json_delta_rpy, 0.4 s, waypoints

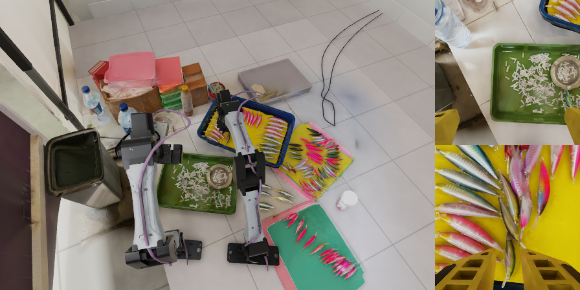R 508 -31 120, 31 -6 -95, -17 -99 1, 23. L 267 199 308, 45 2 -89, 1 -100 -1, 94. Camera -84 -6 994, 50 2 -87, 6 -100 1

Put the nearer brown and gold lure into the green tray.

{"right": {"position": {"x": 4.1, "y": -0.1, "z": -4.3}, "rotation": {"roll": -2.0, "pitch": 0.0, "yaw": 2.2}, "grip": 0.23}, "left": {"position": {"x": -0.1, "y": 0.0, "z": 0.1}}}
